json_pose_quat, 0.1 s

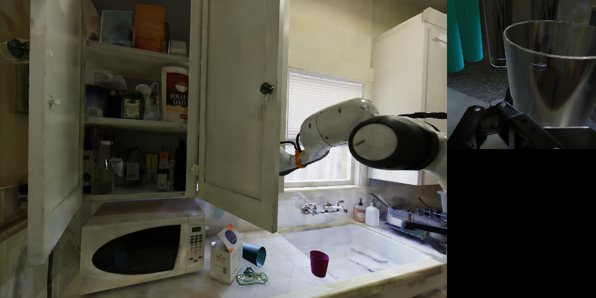R 843 -32 608, 97 -14 -21, -15 -99 1, 74. Camera 87 496 743, 84 -55 -1, -55 -84 3
{"arm": {"position": [0.843, -0.032, 0.608], "rotation": [0.049, 0.775, -0.054, 0.628], "gripper": 0.074}}

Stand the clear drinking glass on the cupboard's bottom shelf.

{"arm": {"position": [0.845, -0.027, 0.609], "rotation": [0.043, 0.777, -0.051, 0.626], "gripper": 0.034}}
